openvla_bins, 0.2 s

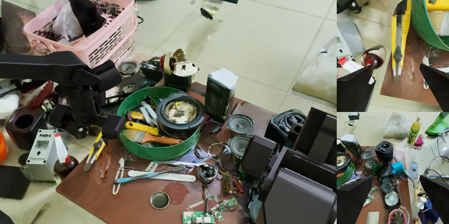R 234 100 591, 40 0 92, 85 38 -37, 85. L -205 72 917, 2 68 73, 96 19 -20, 86. Camera 769, 0 -70 -72

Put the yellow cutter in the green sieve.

128 128 128 128 128 128 253 128 133 129 126 123 129 255
